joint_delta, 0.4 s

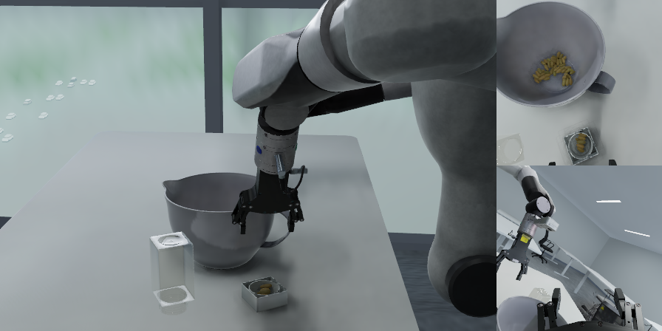R joints -16 60 1 -88 68 -58 70, 348 -264 289, 29 90 32, 71 -43 56, 68. L joints -108 47 121 -120 -79 42 -12, 326 63 148, 8 -43 -90, -98 -19 0, 68. Camera 288 1036 568, 7 -95 -32, -100 -7 0

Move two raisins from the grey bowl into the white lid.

done
